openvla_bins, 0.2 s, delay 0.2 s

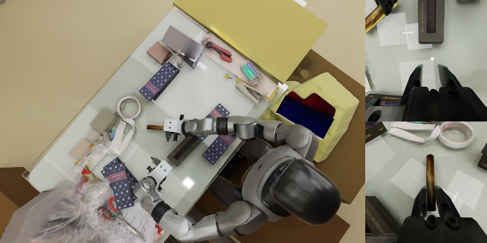R -66 28 1126, -70 5 72, 8 -99 14, 15. L -83 199 1073, 30 -15 94, 70 70 -11, 30. Camera 1131, -1 -14 -99

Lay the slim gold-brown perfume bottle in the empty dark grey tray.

136 130 106 128 125 110 31 128 128 128 128 128 128 93
